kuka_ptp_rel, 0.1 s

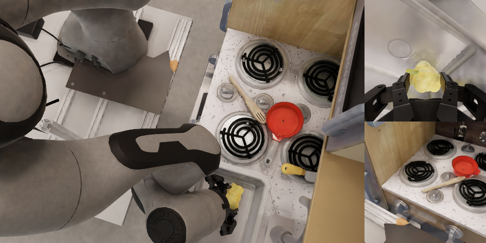R joints -97 50 38 -140 -30 176 65, 373 -271 43, 37 26 -89, -54 84 2, 49. Camera 261 -302 909, -7 21 -98, 95 31 0

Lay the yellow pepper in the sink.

PTP_REL {A1 -0.08, A2 0.02, A3 0.05, A4 -0.01, A5 -0.02, A6 0.02, A7 -0.10}
GRIP(9.8)
